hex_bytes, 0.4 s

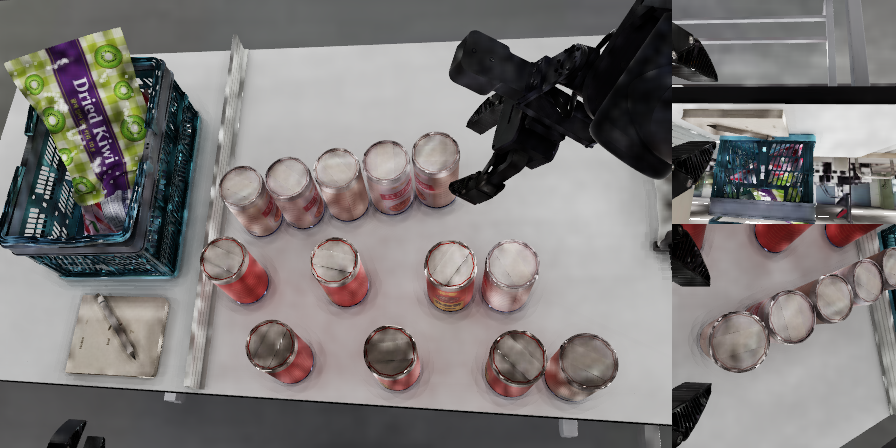R 50 733 388, -50 85 17, 32 0 95, 84. L -494 833 53, 7 31 95, 3 -95 30, 54. Camera 866, -15 91 38, 99 16 0

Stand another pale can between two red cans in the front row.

8248528357E580182A25F80080080080080080072D
